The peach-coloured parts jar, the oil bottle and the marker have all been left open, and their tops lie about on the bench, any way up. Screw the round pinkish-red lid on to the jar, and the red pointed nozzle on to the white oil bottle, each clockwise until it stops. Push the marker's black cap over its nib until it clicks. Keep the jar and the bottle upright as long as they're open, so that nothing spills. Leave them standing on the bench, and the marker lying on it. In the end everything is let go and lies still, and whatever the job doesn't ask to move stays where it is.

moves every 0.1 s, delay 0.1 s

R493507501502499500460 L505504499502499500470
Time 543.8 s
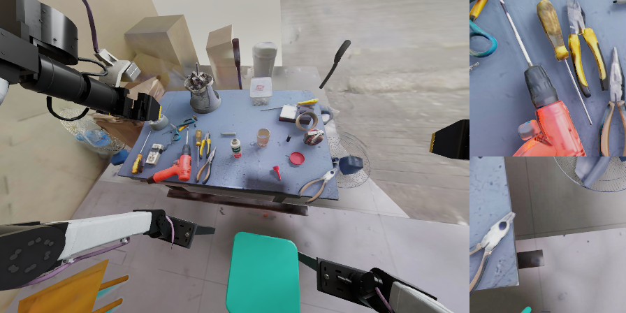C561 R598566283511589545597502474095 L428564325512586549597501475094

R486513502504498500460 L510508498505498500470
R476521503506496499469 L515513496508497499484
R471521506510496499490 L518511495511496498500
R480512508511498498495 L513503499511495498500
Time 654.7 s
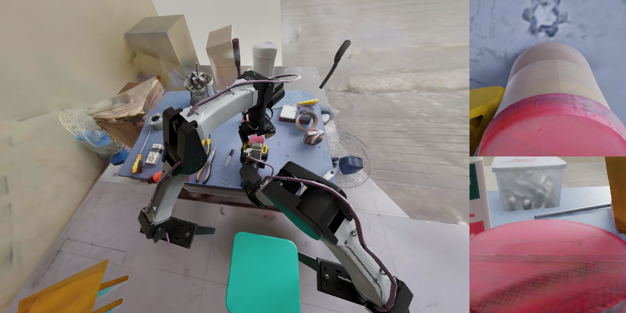C561 R509629336524498597597503476057 L509622335500600503595499531076

L499504501500489501500
L499504501500493501500
L499504501500495501500
L499504501500497501500
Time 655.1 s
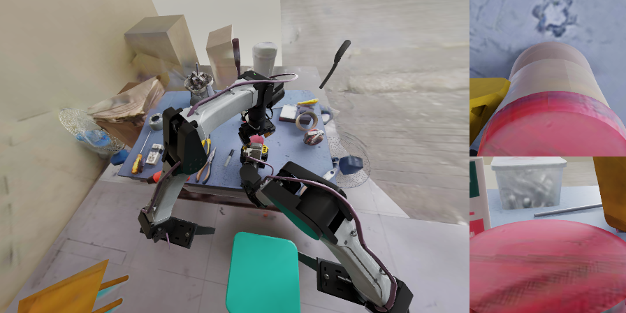C561 R509629336524499597597502476057 L509622335500600503591499542076

L499504501
L499503501
L499503501
L499503501
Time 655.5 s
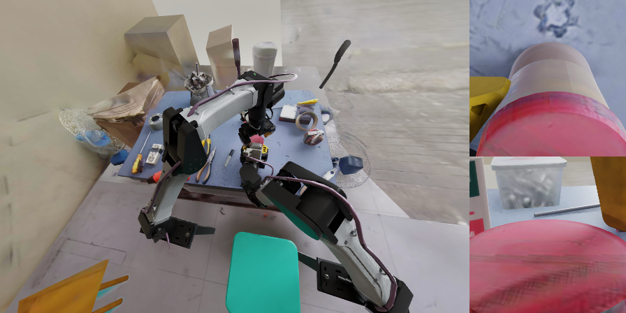C561 R509629336524499597597502476057 L509622335500600503590499544076

L499503501
L499503500
L499503500
L499503500
L499502500
L500502500
L500502500
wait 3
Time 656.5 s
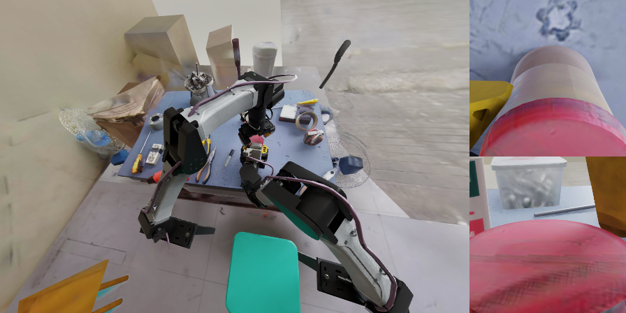C561 R509629336524499597597502476057 L508623335499600503590499544076

hold
hold
hold
L500499500500500500482
L500500500500501500482
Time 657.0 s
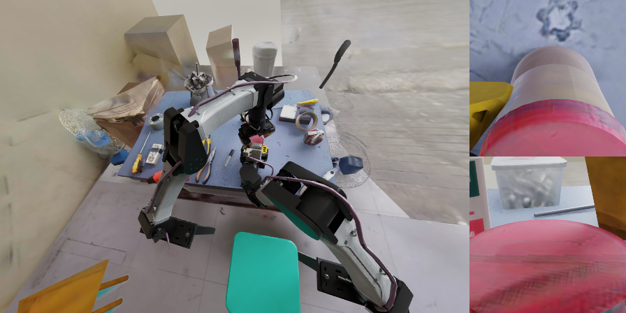C561 R509629336524499597597502476057 L508623335499600503590500544072

L500499500500501500490
hold
L500500500500502500500
L500501500500503500500
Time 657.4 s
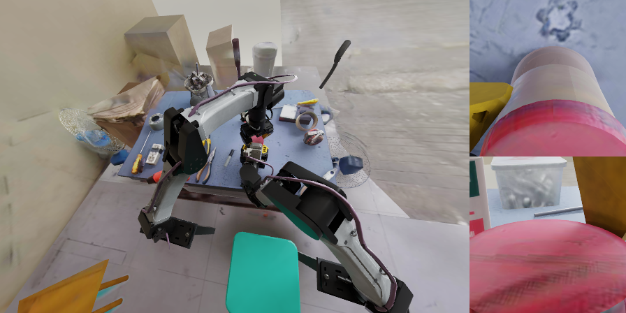C561 R509629336524499597597502476057 L508623335499600503590500543061

L500501500500522500500
L500501500500541500500
L500501500500556501500
L500501500500564501500
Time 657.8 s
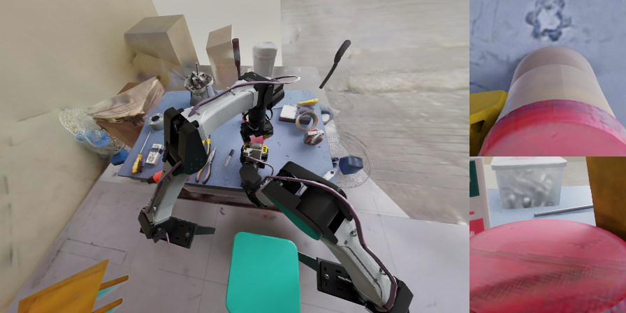C561 R509629336524499597597502476057 L508623335499600504598500522061

L501501500500568501500
L500501500501570501500
L500500500500553501500
L499501499500538501500
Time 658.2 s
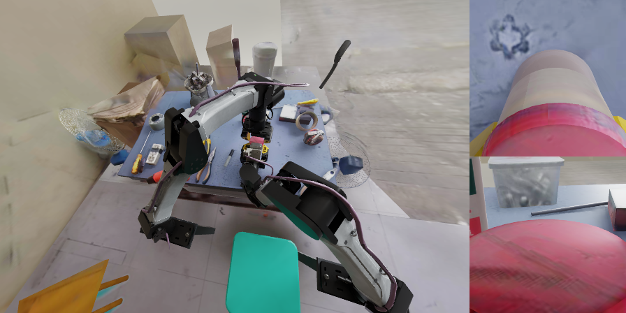C561 R510629336525499597597501475057 L509623336502600504594499466061

L496501496499523502516
L496501495498513502516
L497500496499506502509
L498498497
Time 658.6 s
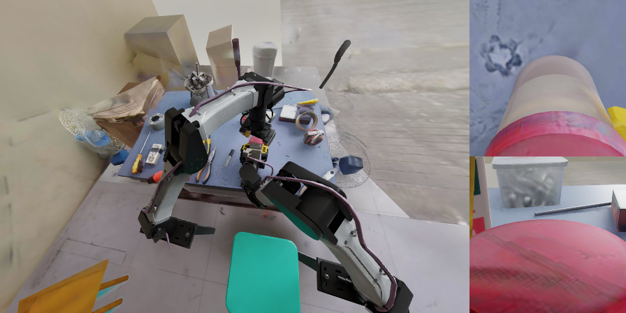C561 R509629336524499597597501476057 L509623336502600504583500444075

L499498498499480500500
L501498499499459499500
L502498499500441498500
L503498500500432498500
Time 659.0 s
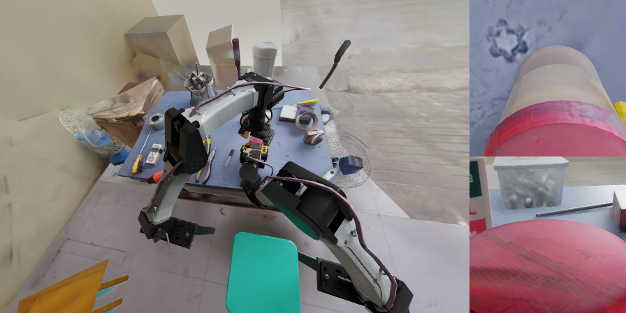C561 R509629336524499597597502476057 L508623335500600503591501458075

L503498500500427498500
L503498500500424497500
L503498501500443498500
L502498501500463498500
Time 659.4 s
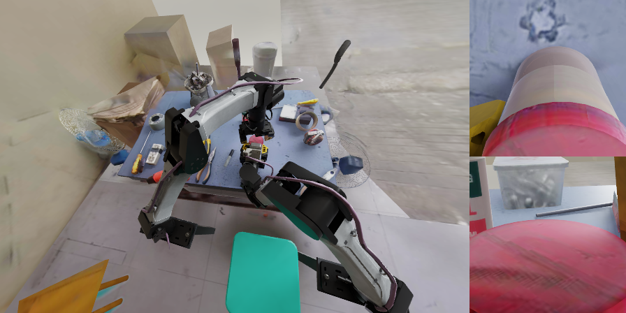C561 R509629336524499597597502476057 L508623335498600503598501520075

L502498501501479498500
L502498500501487498500
L502498500501491498500
L502497501501494498500
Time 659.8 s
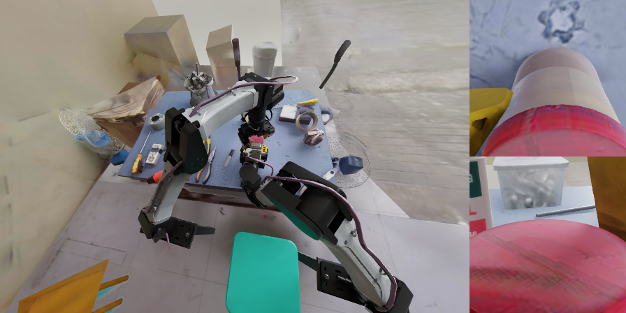C561 R509629336524499597597502476057 L508624335498600503592501539075

L503495501501496498500
L503494501
L502494500
L502495501
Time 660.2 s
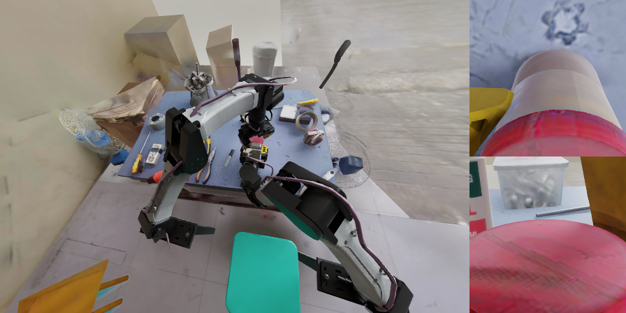C561 R509629336524499597597502476057 L508625335498600502590501544075

L502495501
L502495501
L502495501
L501496500
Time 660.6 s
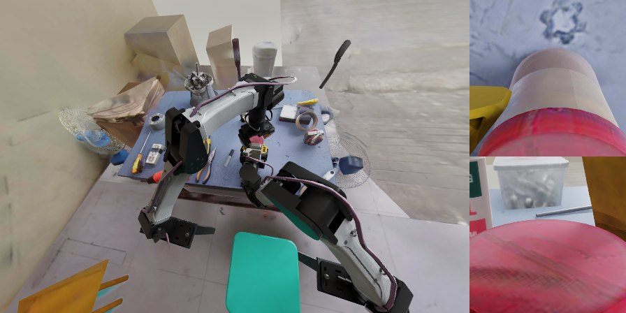C561 R509629336524499597597502476057 L508624335498600503590500544075

L500497499
L499498499
L499498499
hold
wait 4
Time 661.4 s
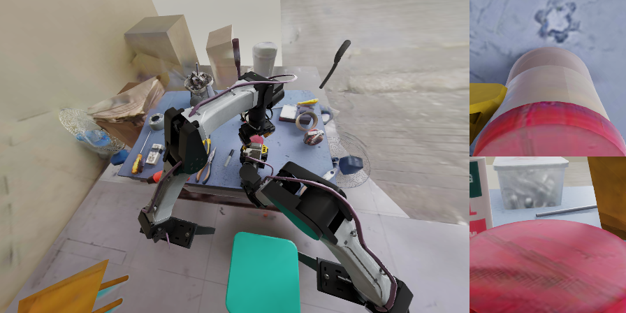C561 R509629336524499597597502476057 L508623335499600503590499544075

L499502499
L499502499
L499502499
L499503499499500501482
L498504499499501501482
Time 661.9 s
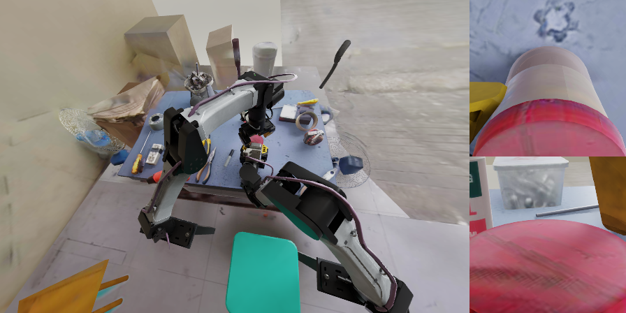C561 R509629336524499597597502476057 L508623335499600504590499544071

L499504499500501501490
L500504500
L500505500500503500500
L500505500500504501500
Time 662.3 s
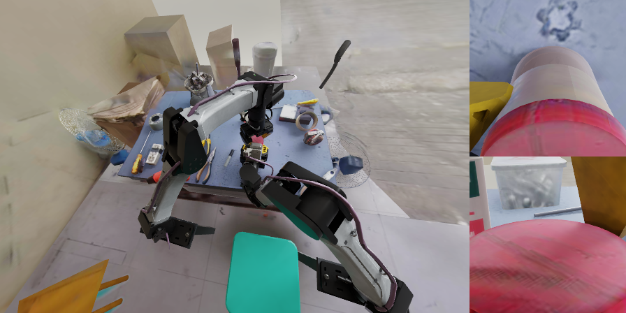C561 R509629336524499597597502476057 L508623335499600503590499544060

L500505500500523501500
L500505500500543501500
L499504500501560502500
R496499501501497501490 L497504500501572503507
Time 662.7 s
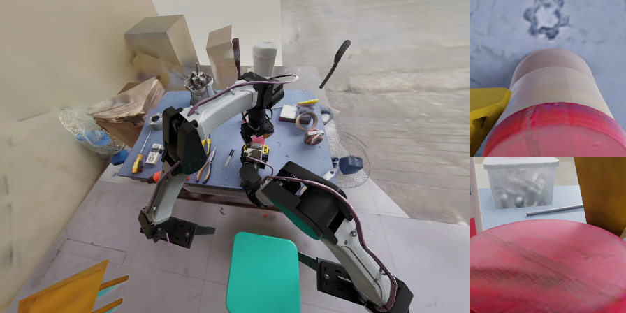C561 R510629336527499596596501473057 L509623335502600504595497531061

R494499502501496501490 L495504498501579505500
R495499501501496501490 L494504497501580506500
R497500501 L495504495500560505500
L494504493498542505500
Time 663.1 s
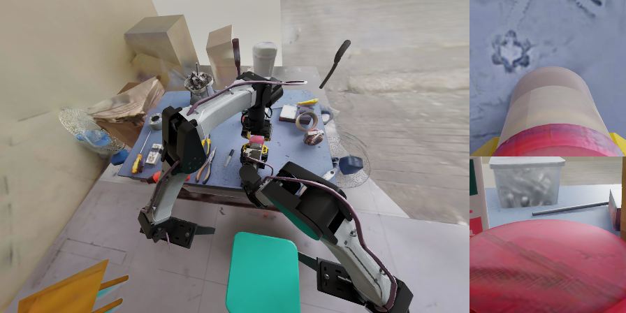C561 R509629336525499597597501475057 L510623337505600506597497475060

R502499501 L494504491497523505517
R504500500 L494504490496513505517
R506501500500503500490 L496503492497506503510
R506502500499503499490 L501502496
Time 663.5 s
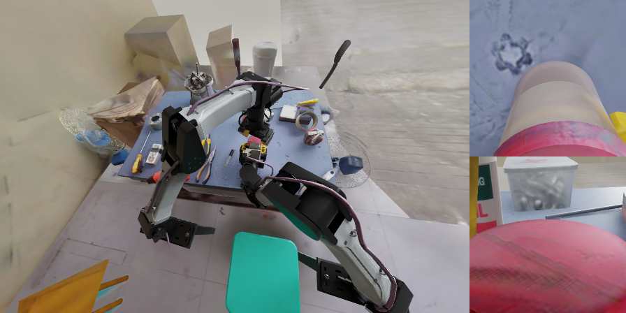C561 R507628336521498598598503479057 L508623336503600505584500445075

R505503500498503498490 L503501498
R504503499498503498490 L503501499
R503503499498502498490 L503501500
R502503499 L503501501
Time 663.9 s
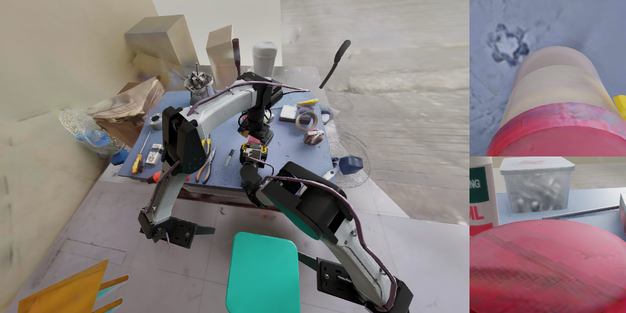C561 R508628336522498598598504478057 L507623335501600503582501442075

R501503499 L503501502
R501502499 L503501502
L503501502
L503501502
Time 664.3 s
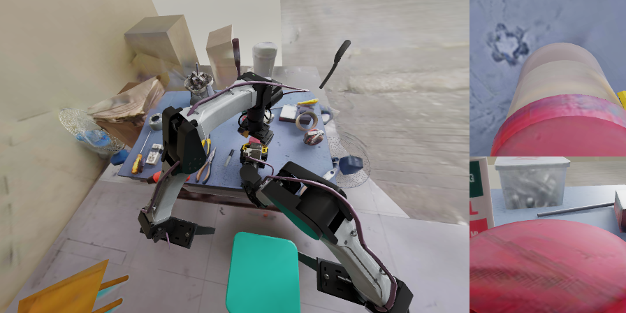C561 R509629336523499597597502477057 L507623335501600503581501442075

L503501502
L503501502
L502502501
L501503501
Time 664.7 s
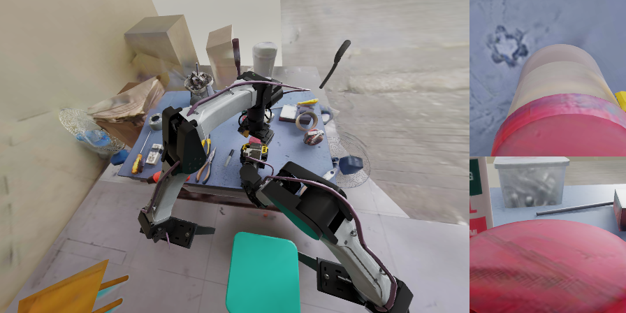C561 R509629336523499597597502477057 L508623335502600504582501443075

L501503501
L500503500
L500503500
L500503500
L499503500
L499503499
R499499500501500501522 L495495500
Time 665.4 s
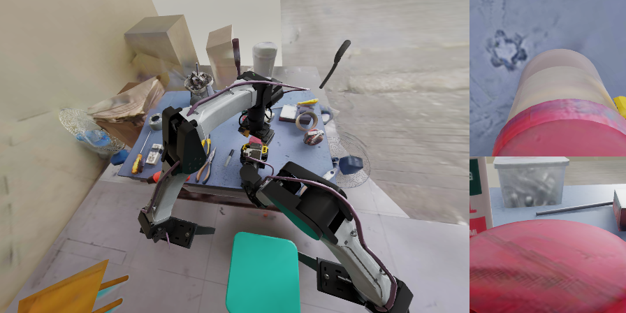C561 R509629336523499597597502477057 L508623336503600504582500443075

R500499500501500501522 L491487501
R498495493501500501517 L485485502
R496491485 L481484503
R495485475 L477484505
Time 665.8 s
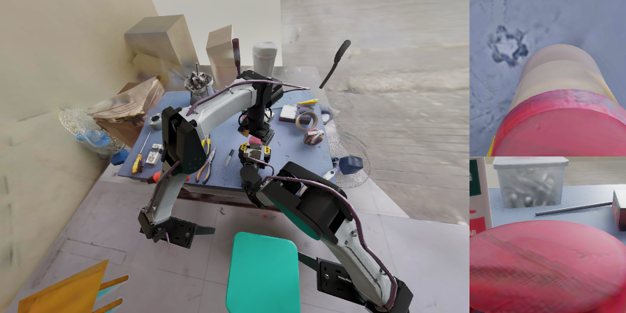C561 R509629335523499597597502477077 L507622335502600504582500443075

R490478467500500501500 L474481505
R493477469499499501500 L467472508
R498479474497499501500 L461467510503501499500
R503487482496499500500 L462466511504501498500
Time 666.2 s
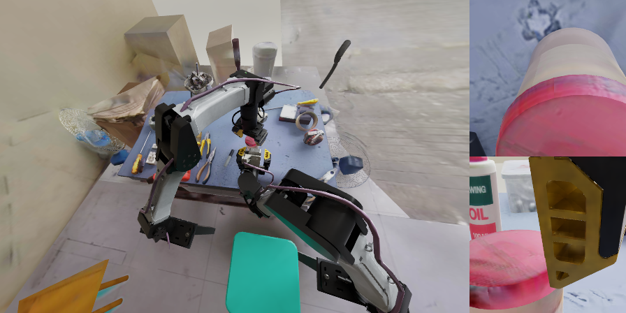C561 R507623327522499598598502478077 L502623336500600500583500444075

R511491487491497498500 L463468512504502498500
R515493490487494497500 L464472509503503499500
R518492491485491497500 L475478506503503499500
R516492494485490498500 L484482502503503499500
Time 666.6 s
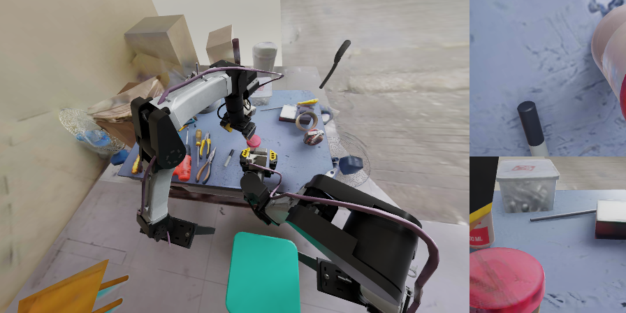C561 R511616321520504598598500480077 L491617339501600501584500446075

R513502497485491497500 L492484500503503499500
R509509497485491495500 L494485499503503499500
R506513496486491495500 L495484500503502499500
R506512496487492496500 L495485500503502499500
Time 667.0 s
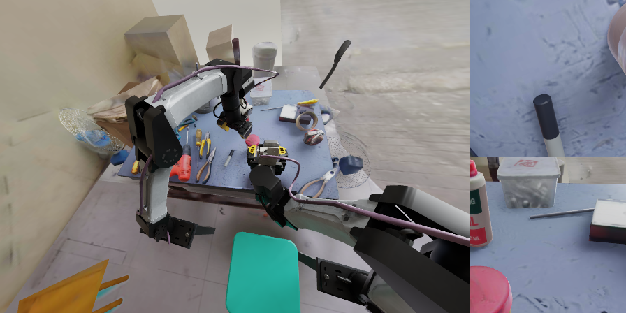C561 R517609319513515598599499488077 L487616340501600501583500445075

R505509497489494497500 L496486500503502499500
R504507498491495498500 L497491499
R505508497491495498500 L498497499
R506508497492496497500 L498502499
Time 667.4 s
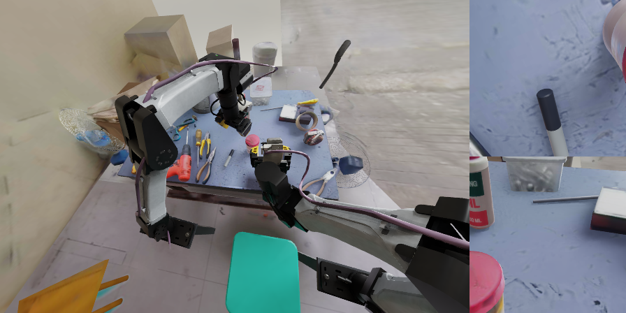C561 R519608319508522597600496493077 L487611340503600504582500443075

R506506497492496498500 L498504499
R503506498494497498500 L499504499
R502508498495497499500 L499503499
R500510499496498499500
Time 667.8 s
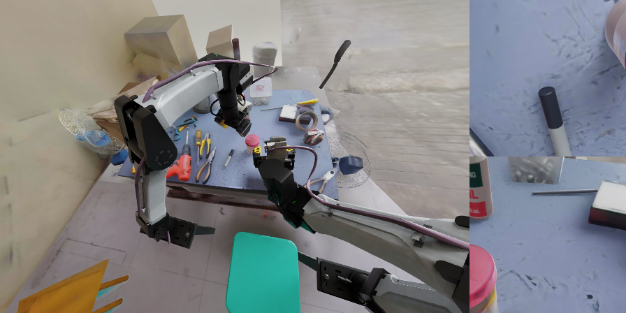C561 R521608318506526596600495496077 L487611340502600504582500443075

R500510500496499499500
R500507500497499499500
R500506501
R500504501
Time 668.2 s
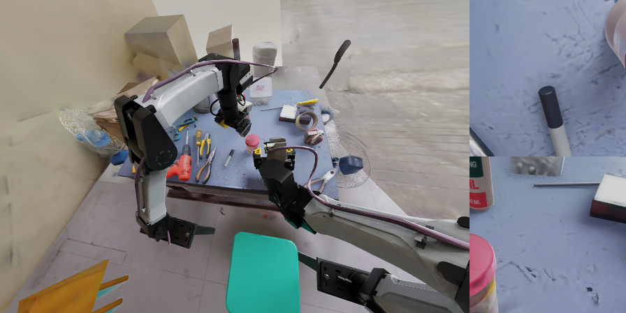C561 R521609317505528596600493497077 L487611340502600504582500443075

R500503501
R499502501
hold
hold
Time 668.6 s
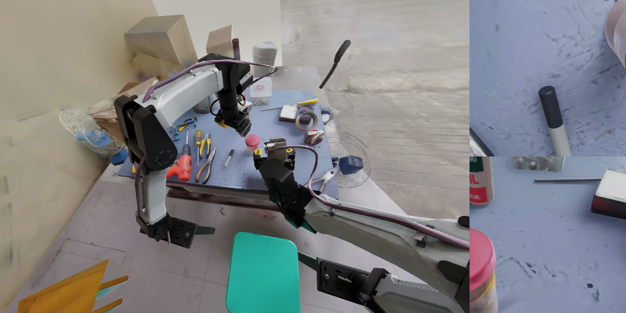C561 R521610318504529595600493497077 L487611340502600504582500443075

hold
hold
hold
hold
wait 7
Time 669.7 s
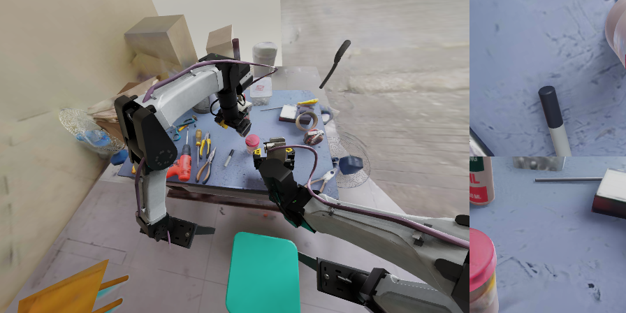C561 R521610318504530595600493497077 L487612340502600504582500443075

done
